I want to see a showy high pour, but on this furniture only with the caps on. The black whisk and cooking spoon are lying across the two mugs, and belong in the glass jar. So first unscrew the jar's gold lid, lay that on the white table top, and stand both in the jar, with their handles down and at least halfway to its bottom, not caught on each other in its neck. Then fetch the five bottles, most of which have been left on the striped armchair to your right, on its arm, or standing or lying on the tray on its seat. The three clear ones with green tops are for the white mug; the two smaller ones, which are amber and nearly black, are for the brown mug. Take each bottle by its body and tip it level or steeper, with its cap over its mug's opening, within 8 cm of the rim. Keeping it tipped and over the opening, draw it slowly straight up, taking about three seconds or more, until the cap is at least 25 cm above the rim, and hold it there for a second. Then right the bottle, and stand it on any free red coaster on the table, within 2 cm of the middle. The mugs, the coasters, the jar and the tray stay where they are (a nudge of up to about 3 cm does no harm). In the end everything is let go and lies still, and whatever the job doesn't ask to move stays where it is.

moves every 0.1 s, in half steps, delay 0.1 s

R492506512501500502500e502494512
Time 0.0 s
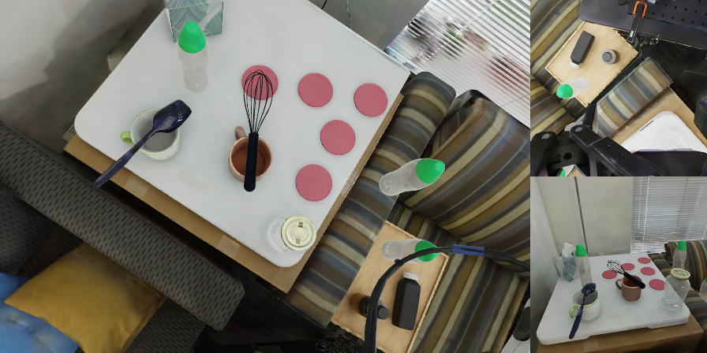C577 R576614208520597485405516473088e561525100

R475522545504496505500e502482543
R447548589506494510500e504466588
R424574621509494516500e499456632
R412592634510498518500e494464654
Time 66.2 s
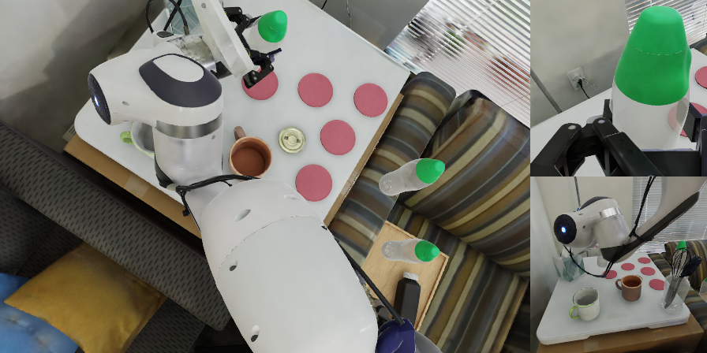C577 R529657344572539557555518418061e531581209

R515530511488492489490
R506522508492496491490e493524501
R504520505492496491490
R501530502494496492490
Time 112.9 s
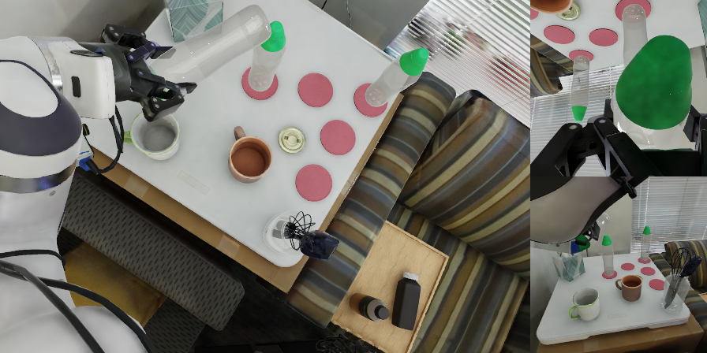C577 R491636313565565540448500586060e508563188

R501470502
R503470500
R501470502
R500472500
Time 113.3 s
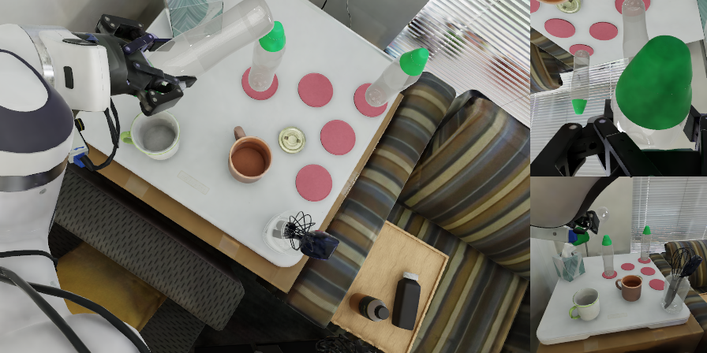C577 R491630314565565540448500585060e509561187

R500472500
R502472499
R501470502
R501470502
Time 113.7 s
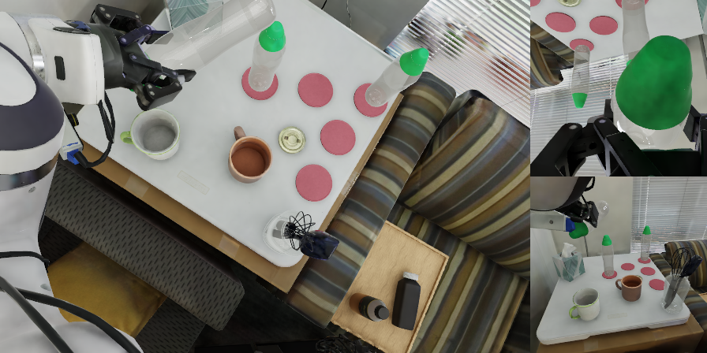C577 R491625314565565540448500585060e509560186

R500470500
R500472500
R500474500
R500476500
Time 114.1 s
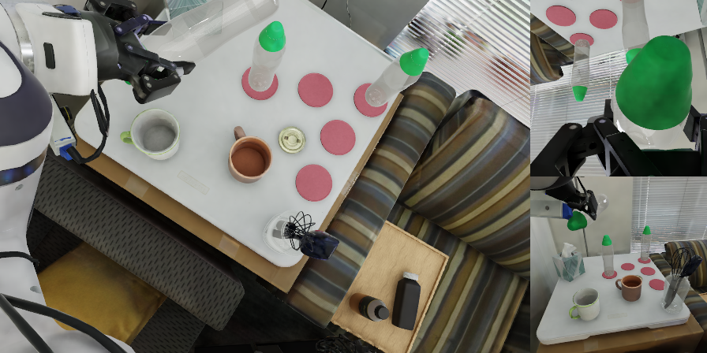C577 R491619314565564540448500585060e510559186

R502480499
R502482499
R501490502
hold
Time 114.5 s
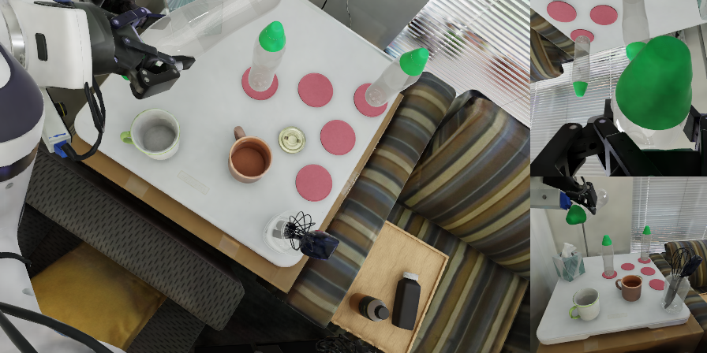C577 R491615313565564540448500585060e510558186

hold
hold
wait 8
R510504502502502506490
R519508507502506512490
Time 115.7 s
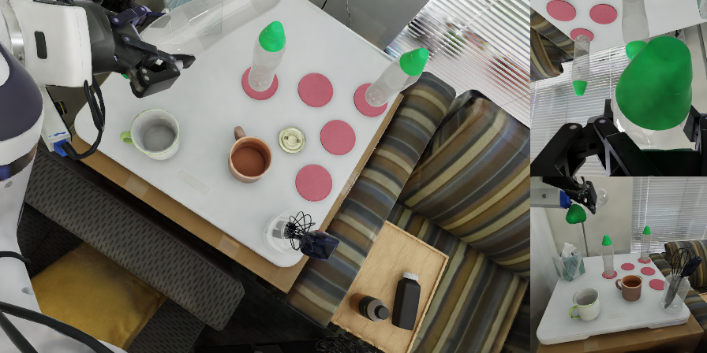C577 R491615314565564540448500586060e511557186

R537514513501512526490
R548516517500516534490
R554518520498518535490
R551520517497518534490
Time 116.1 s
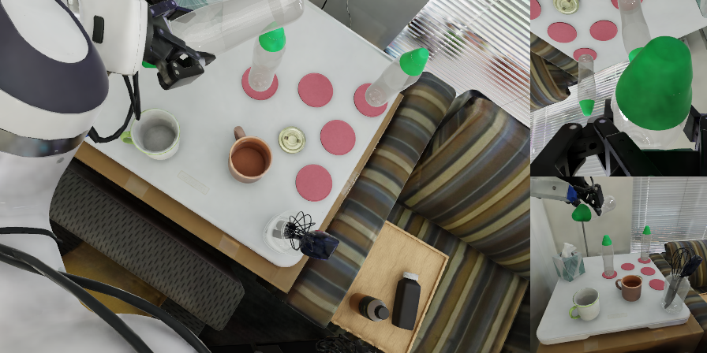C577 R499617317557575534458491590060e516554188

R543524516496516535490
R544520518496516535490
R548518517496516535490
R545520519496516535490
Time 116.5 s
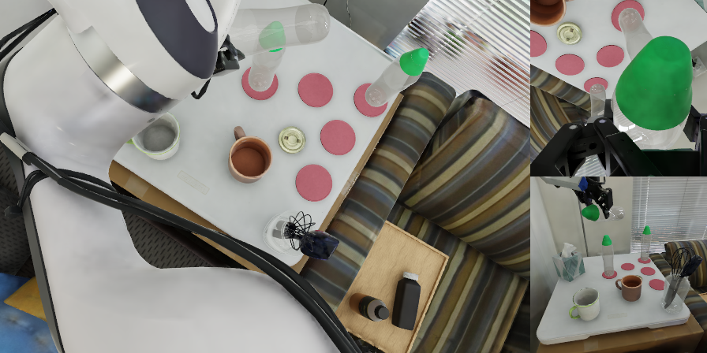C577 R510622321541588526473485595060e525551192

R542524519497516534490
R545522519497518534490
R546522521500518534490
R545522522501518536490
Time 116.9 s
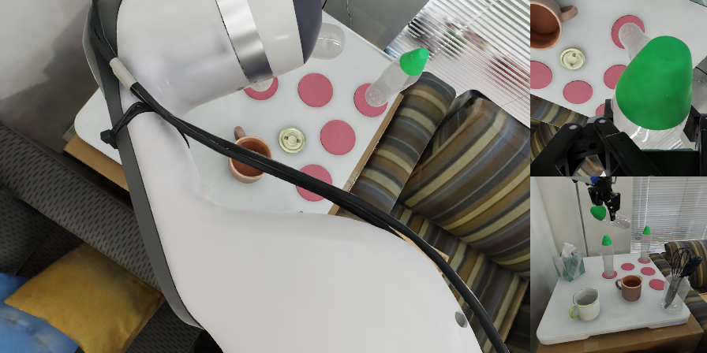C577 R520626325522596519490482598060e534551196

R545524519503518534490
R542526519503518534490
R542526519504520533490
R544526521507520533490
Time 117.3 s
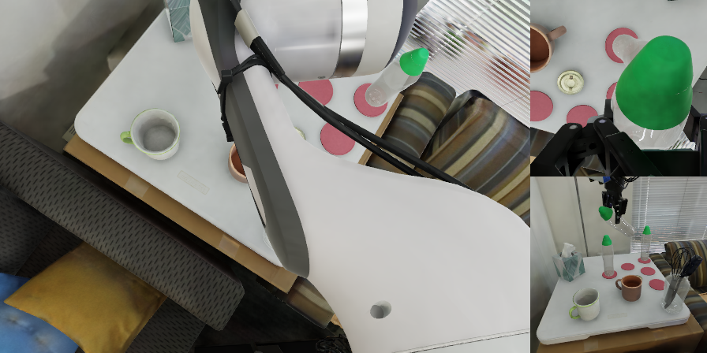C577 R531631330502598519509481598060e543551199

R541528520507520533490
R540528519507520533490
R538528517509522532490
R540530519510522531490
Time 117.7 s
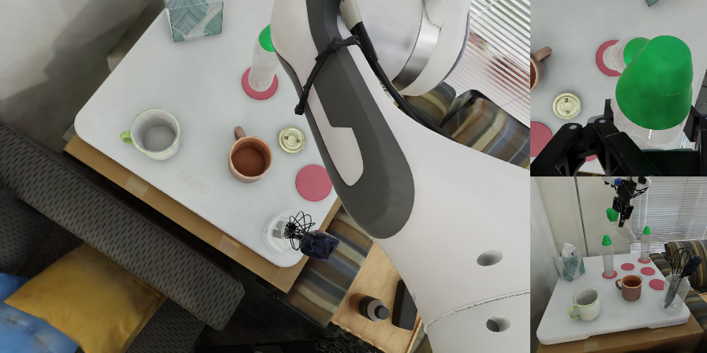C577 R540637334483595525528481594060e551551200

R535534517512522529490
R535532517512522529490
R535534517512522529490
R534536516510522531490
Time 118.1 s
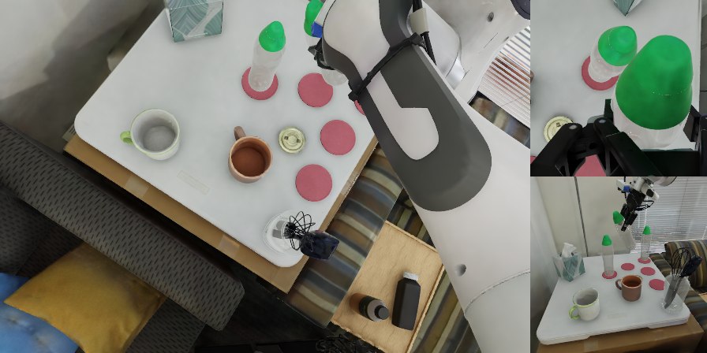C577 R549644338468588536547482586060e558552202

R534538516512524529490
R533538514513524528490
R530542511513524528490
R530544511512524529490
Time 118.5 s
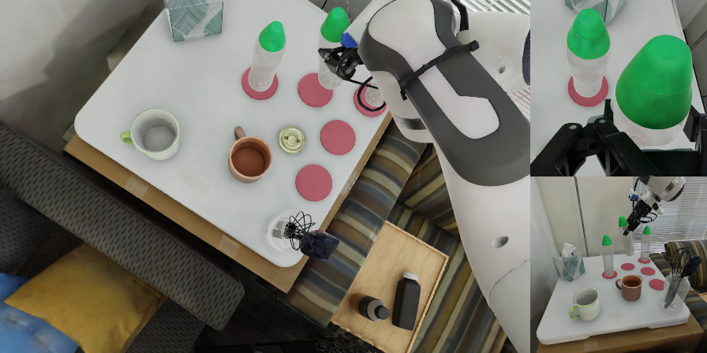C577 R556652341458577548565488575060e566556204

R530548511510524528490
R525546511511520525490
R512530508507512515490
R507526505506510510490
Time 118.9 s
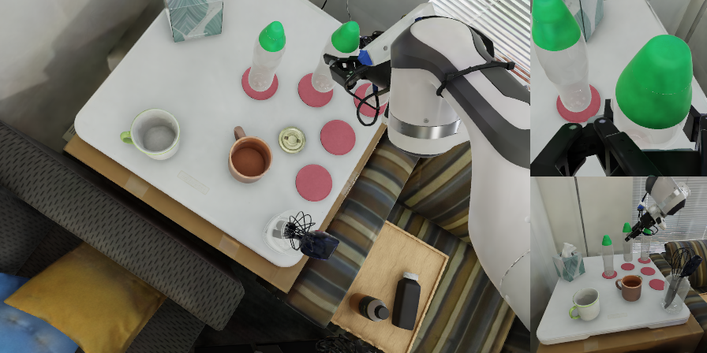C577 R562662343453565559576496565060e575562206

R501522504503510510490
R501530502502508509490
R506526500502506506490
R503514503
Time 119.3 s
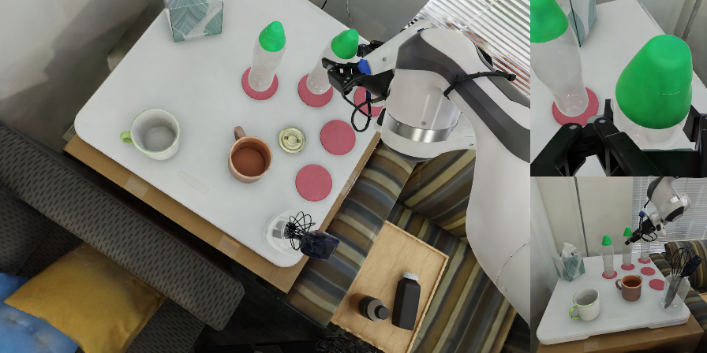C577 R563667343452561563580500560060e578566207

R500512500
R499516498
R500516500
R500510500
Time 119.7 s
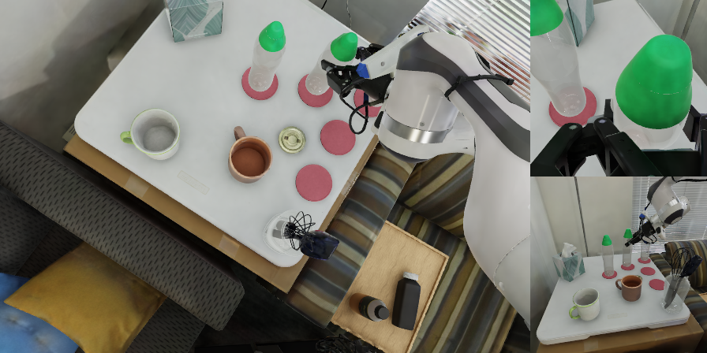C577 R563670344452560564580500560060e579568208

R500510500
R500508500
R499508498
R499506498
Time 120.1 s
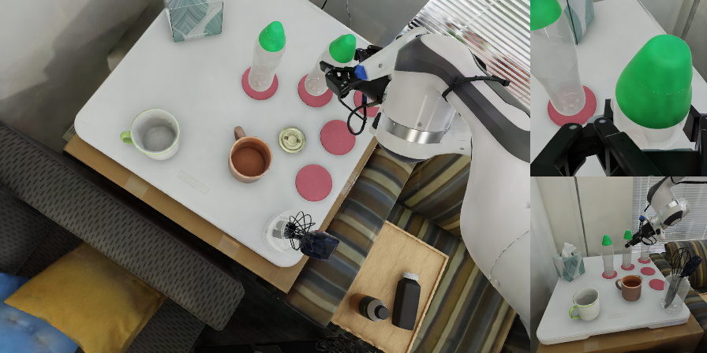C577 R563671344452560564580500560060e579569208

R500506497
R500504497
R500504497
R500504497
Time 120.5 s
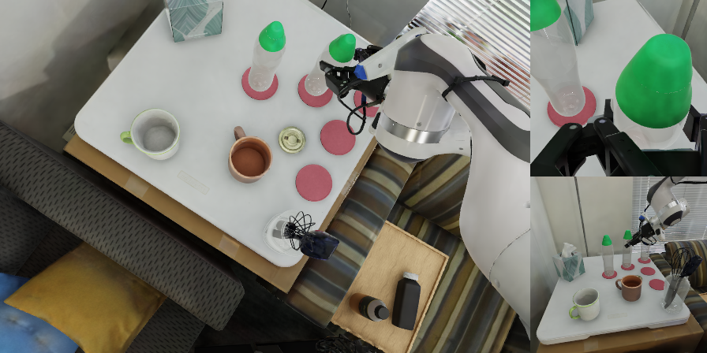C577 R563671344452560564580500559060e579569208

R500504497
R500504497
R500504497
R502504496498500501528
R502502496498500501528
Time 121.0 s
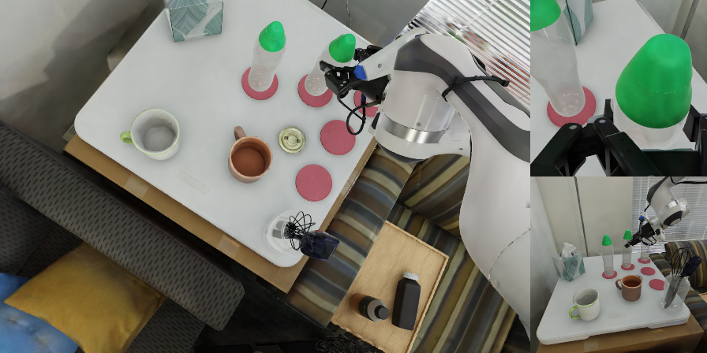C577 R563671344453560565581500559060e579569208

R502502496498498501528
R500498500500498500521
R500494503500500500512
hold
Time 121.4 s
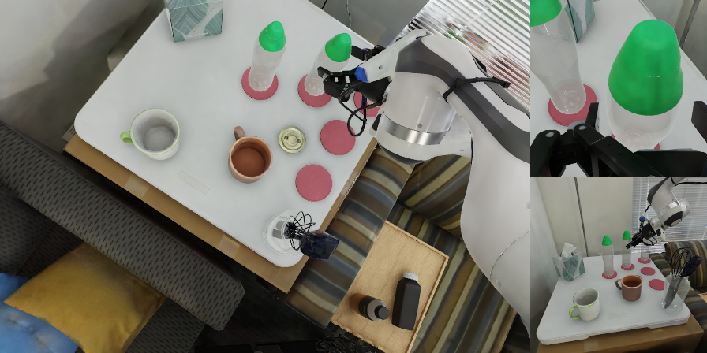C577 R563672343452560564580501560086e579569208

hold
hold
hold
hold
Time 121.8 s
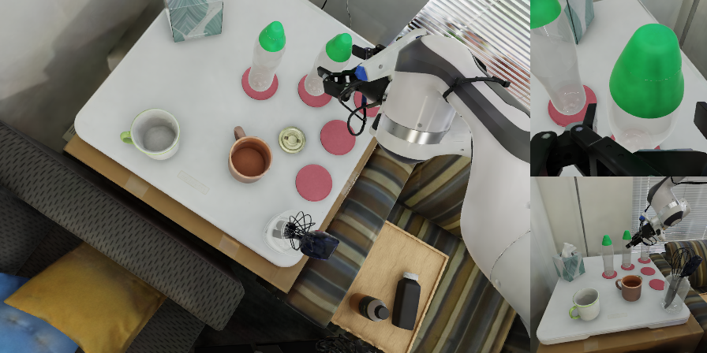C577 R563672343452560564580501559088e579569208

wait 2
R503490495
R505480490
R514450480
R521430469
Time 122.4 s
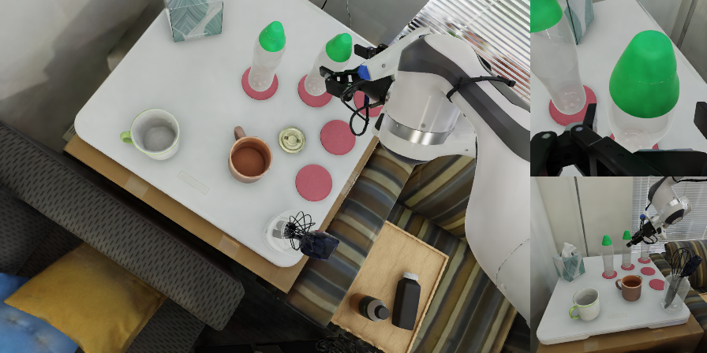C577 R564669342453560564581500559088e579566207

R529420457496500501500
R531428450492504499500
R531458447487506498500
R530478446485506497500
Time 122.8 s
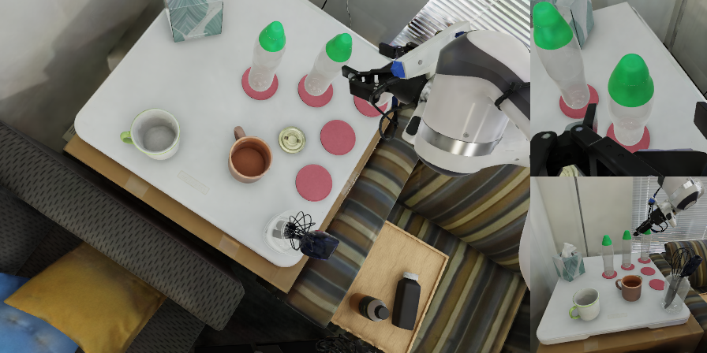C577 R571653335454563563582502557088e579552199

R534502445483506499500
R536506446486506499500
R534514448486506499500
R533518446485504497500
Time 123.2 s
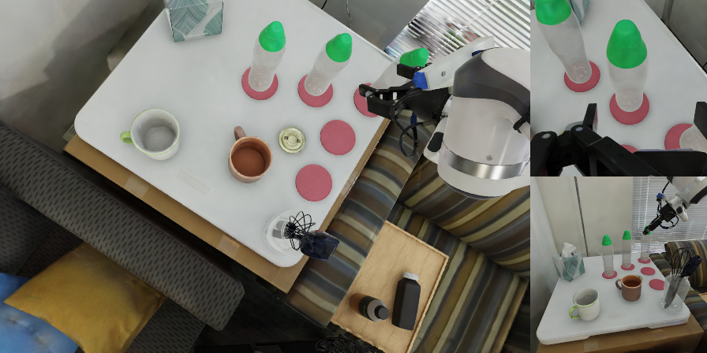C577 R578653324459570558585507552088e578545193

R533522449485504497500
R531524450486506499500
R530528451486506499500
R531530453486506499500
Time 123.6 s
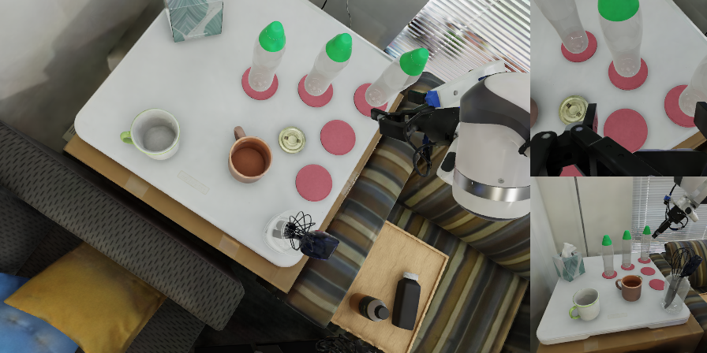C577 R585658313462576552587511547088e578542190

R531530453486506499500
R529532454486504499500
R529534454486504499500
R529534457486506499500
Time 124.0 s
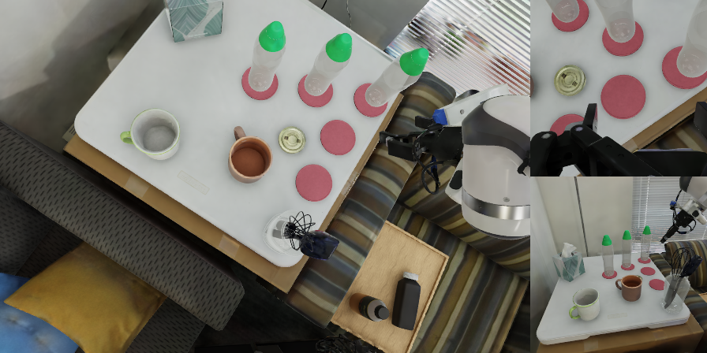C577 R592665304465582546590514542088e578541189

R528536456487506498500
R526536457489504499500
R529538457487504500500
R530540459486506499500
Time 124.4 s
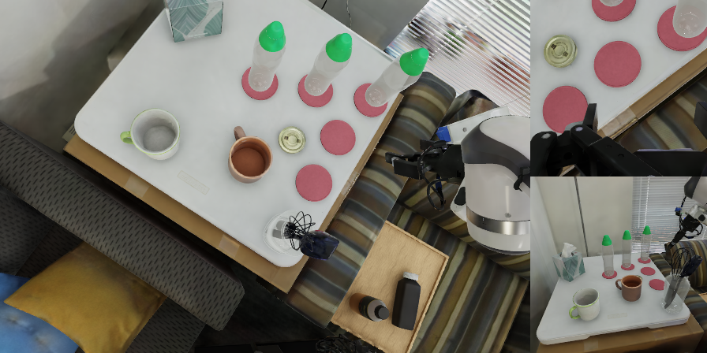C577 R599672294468586540591517537088e579541189

R529540460486506499500
R526540460487504498500
R529540460487504498500
R529542460486506499500
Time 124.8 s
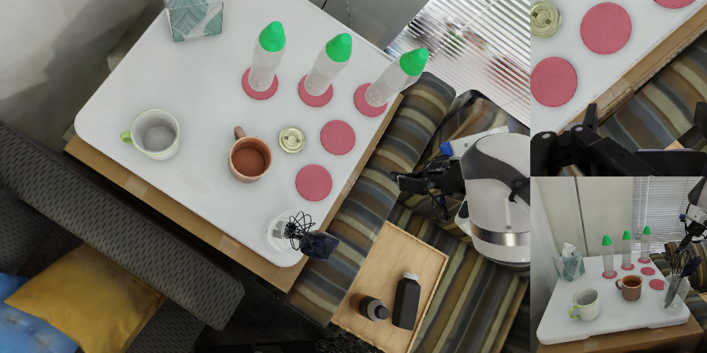C577 R605680285471590533593519531088e580543190

R527542461486506499500
R526542460486504499500
R528542458486506499500
R528540458486506499500
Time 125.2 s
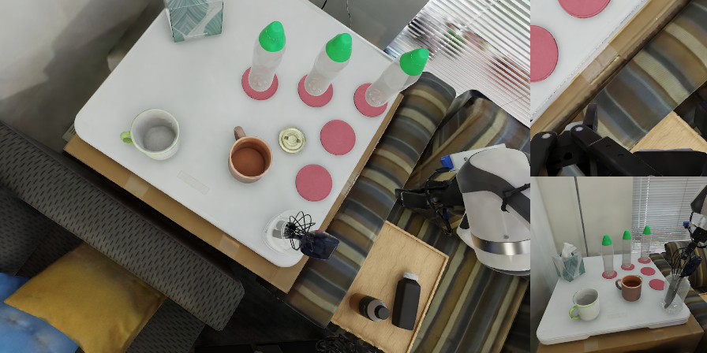C577 R611688277473593525595521524088e582545193

R527540461486506499500
R526540460483506499500
R529542460482506497500
R527540461482508497500
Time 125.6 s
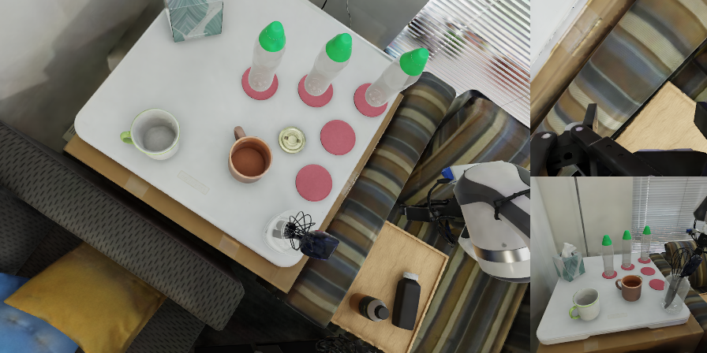C577 R618696268475596516596522517088e583549195

R526540460482510497500
R526538457483510496500
R528538456482508494500
R526538457485508494500
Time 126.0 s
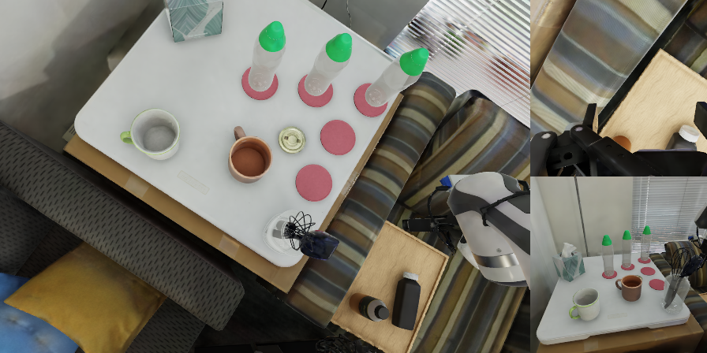C577 R623704258479598505598521507088e583553199

R526538457485508494500
R528538456488508495500
R529538457488506495500
R528540458488506495500
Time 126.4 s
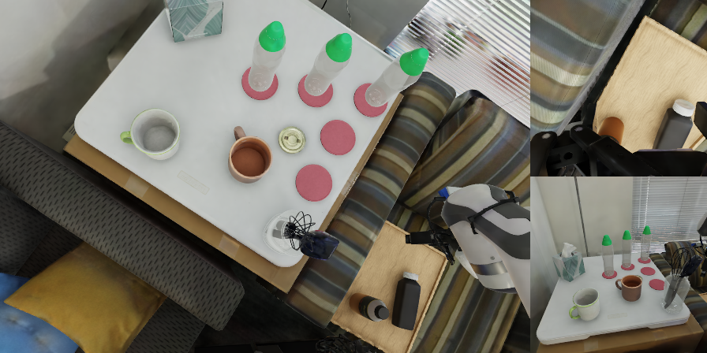C577 R629711249483598496599517498088e583558202

R526540457488506495500
R526540457488506495500
R526540457488506495500
R528542458488508495500
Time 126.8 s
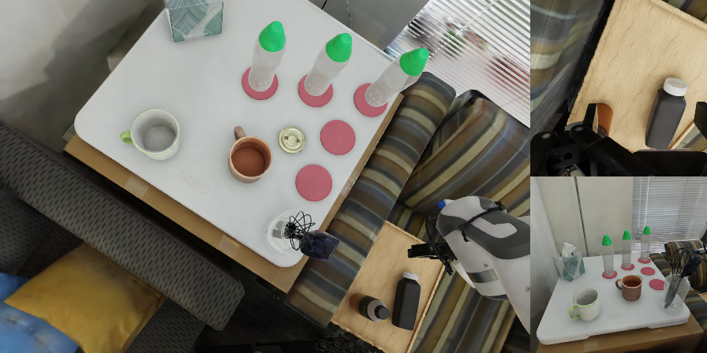C577 R635719239486598488599513492088e584563204

R525542458488508495500
R525542458488506495500
R523542459488506495500
R523544459489506496500
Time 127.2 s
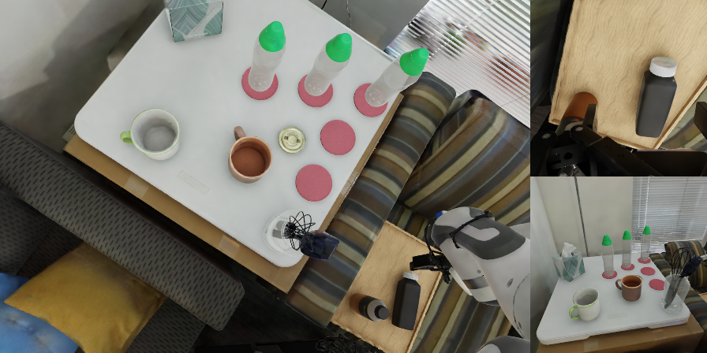C577 R640727230489597480599508485088e585571207

R523546459489506496500
R520544462489506496500
R510530478492504499500
R506526485494502500500
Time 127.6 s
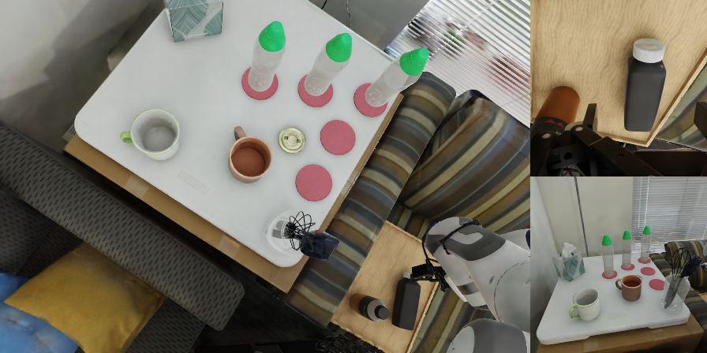C577 R645735222491596473598503480088e586579209

R506522485494504500500
R508528478494504500500
R506526485494502500500
R502516493
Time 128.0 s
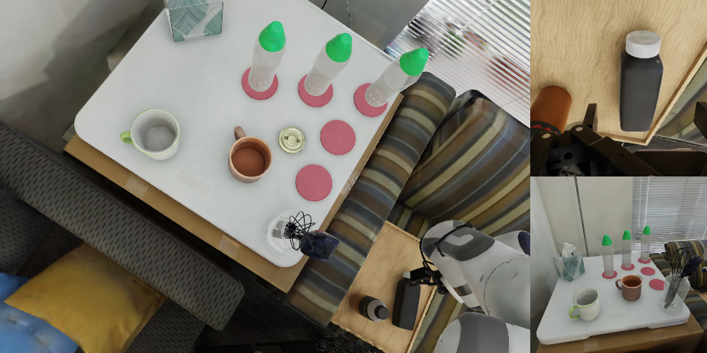C577 R647739218492595470597501477088e587583210

R500514494
R499516493497502500500
R499518493
R499518493496500501500
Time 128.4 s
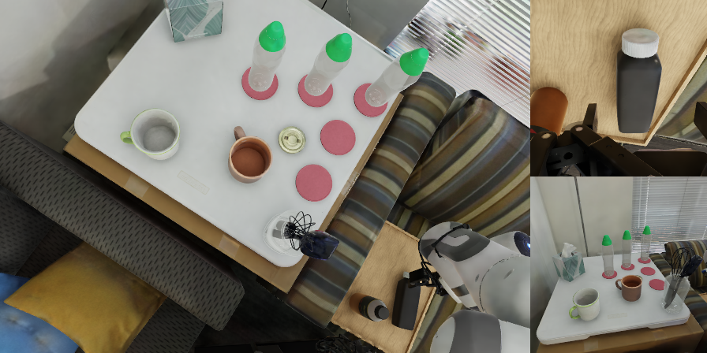C577 R647742217492595468597500476088e587586211

R498516494
R497512497
R499506498
hold
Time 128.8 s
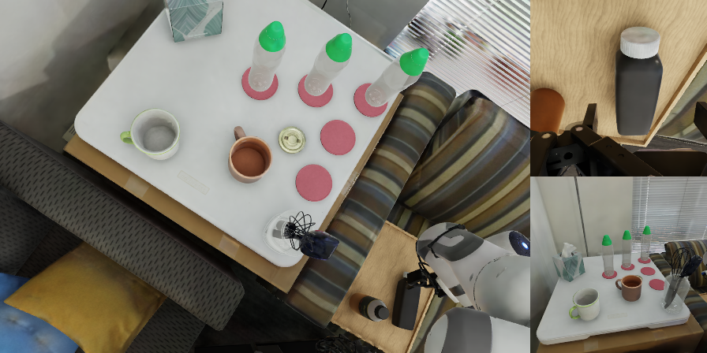C577 R647744216492594467597500476088e587588211

hold
R497504500
R497504500
R497504500
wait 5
R497510497
R498520494
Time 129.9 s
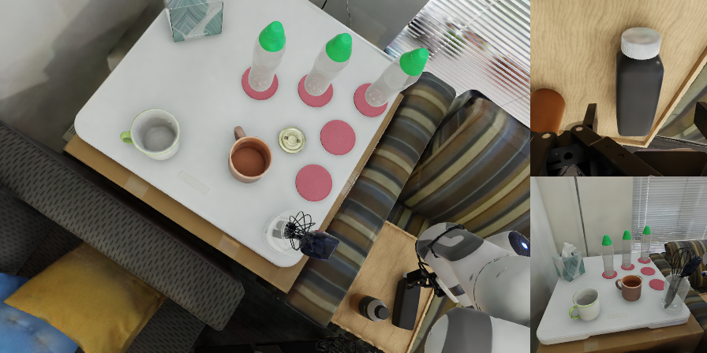C577 R647744216491594467597500477088e588589211

R500542487
R500552484
R501538489
R499528493
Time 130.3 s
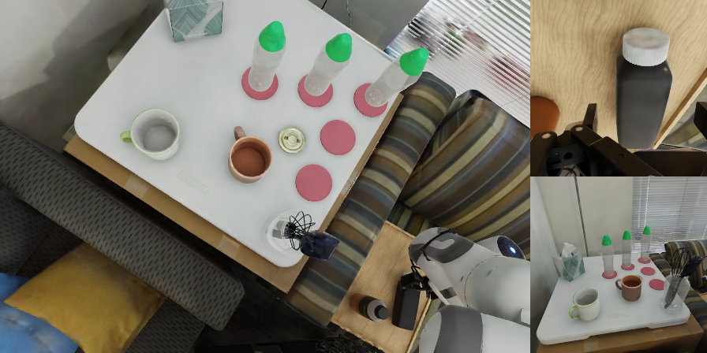C577 R646752212491594466597501477088e589595211

R499522496
R497532490
R501526492
R500516497
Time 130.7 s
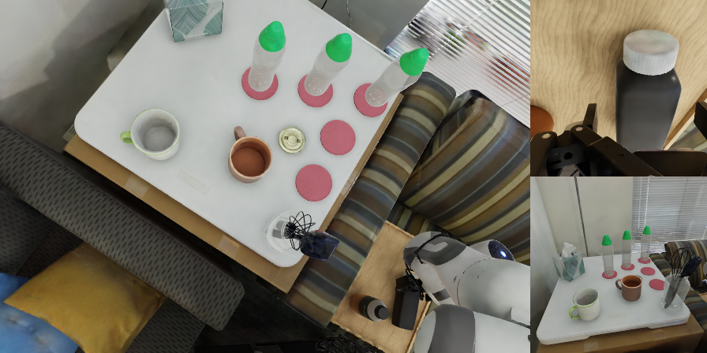C577 R646758211491594466597501477088e590599210

R500510500
R499516496
R500518494
R500510497
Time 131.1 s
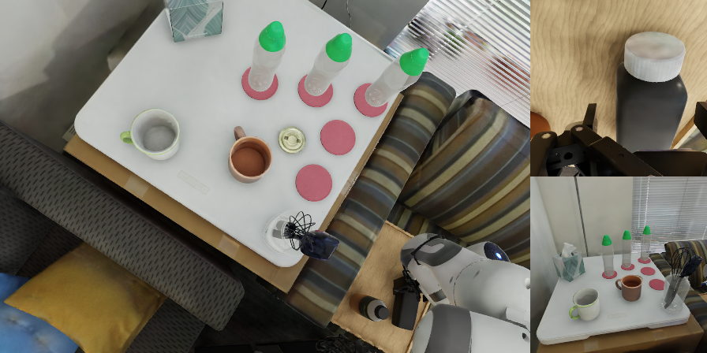C577 R646761210491594466597501476088e591602210

R500506500
R499508498
R499508498500500500460
R502506499502500499460
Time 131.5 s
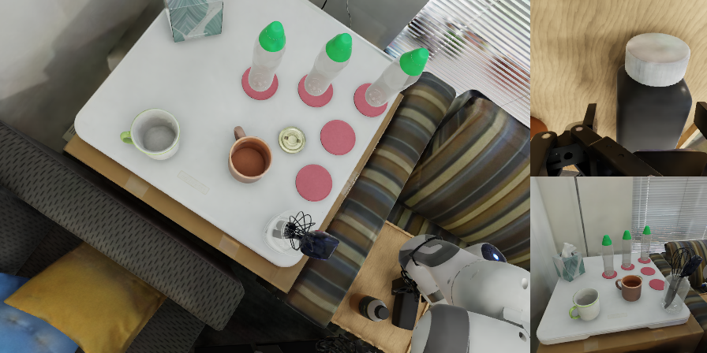C577 R645762209491594466597501476086e591603210

R501502502502500499460
R501500502500500500460
R500500500500500500460
R500498500500500500460
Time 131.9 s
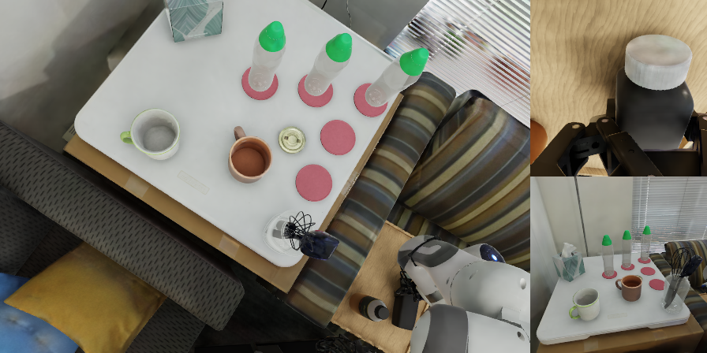C577 R645763209491594467597501476055e591604210

R502498499500500500460
R502500499500500500460
R502488499500500500460
R502476499
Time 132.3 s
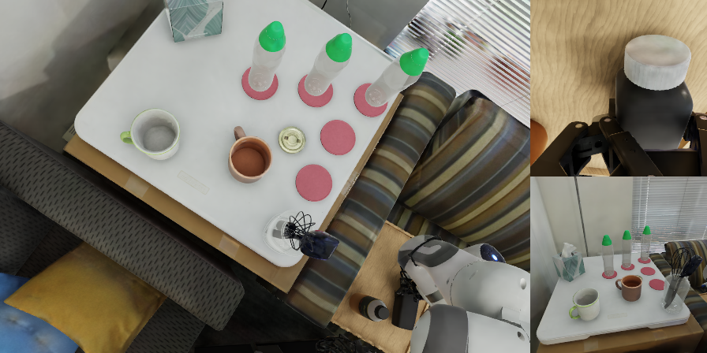C577 R646763209491594467597501476053e591603210

R494440505
R486412512500496503490
R467392523497490505490
R456394529495488510490
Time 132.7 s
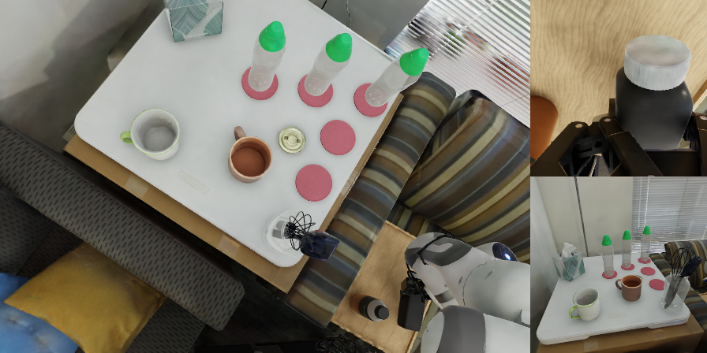C577 R644751211491594467598502479053e589593210

R450402537495488510490
R450406537496486511490
R450410537496484511490
R448414538496484511490
